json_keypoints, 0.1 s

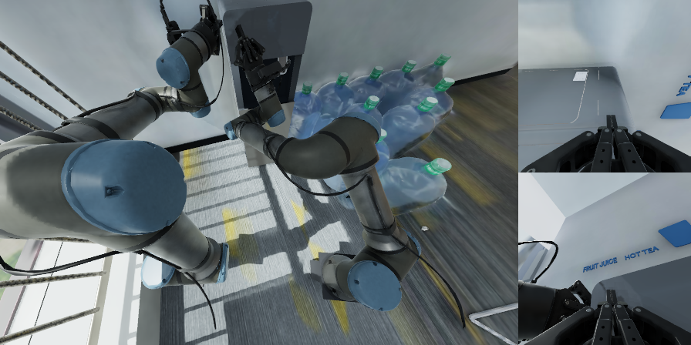R 679 108 865, 47 43 77, 70 -72 -2, 0. L 745 190 864, 98 -17 2, -2 -2 100, 1. Camera 53 -8 1061, 48 7 -87, 7 -100 -4
{"right": {"points": [622.5, 55.9, 772.4, 672.0, 115.1, 864.8, 685.9, 100.7, 864.4]}, "left": {"points": [627.3, 210.9, 862.1, 745.2, 189.8, 874.7, 745.7, 190.2, 854.2]}}

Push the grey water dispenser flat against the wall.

{"right": {"points": [626.8, 53.7, 770.9, 677.3, 112.9, 862.8, 691.1, 98.5, 862.3]}, "left": {"points": [629.2, 205.0, 863.3, 746.9, 182.7, 875.6, 747.4, 183.1, 855.5]}}
